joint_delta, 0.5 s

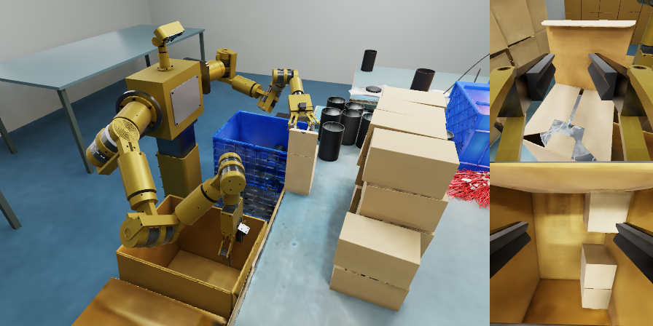R joints -48 41 86 -99 56 134 28, 433 -464 -91, 0 0 -100, -1 -100 0, 91. L joints 7 93 -38 -60 -63 45 5, 589 -161 227, 33 -91 -26, -94 -33 -5, 40. Camera 695 -1071 736, -28 78 -56, 94 34 0

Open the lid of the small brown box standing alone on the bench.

R495497503496503500501500 L492524508533498487510501
